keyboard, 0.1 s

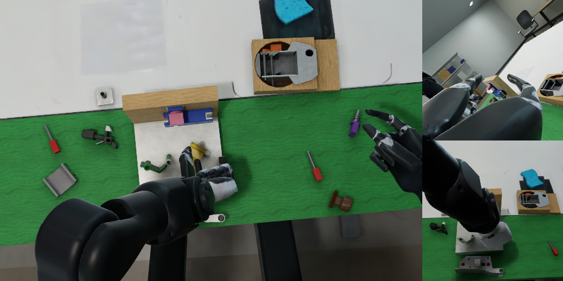R 265 981 161, -85 -12 51, 29 72 64, 38, tips 6 93 173, 8 149 188, -6 94 121, -25 98 124, -43 98 120. L -33 1086 112, -28 49 82, 35 85 -39, 38, tips 4 113 164, 5 174 168, 14 113 108, 34 116 106, 51 119 104. Camera 1218, 0 99 13, 100 0 0

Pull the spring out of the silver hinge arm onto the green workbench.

R> z7 L> d1 r2 s4 k2 l4 z8
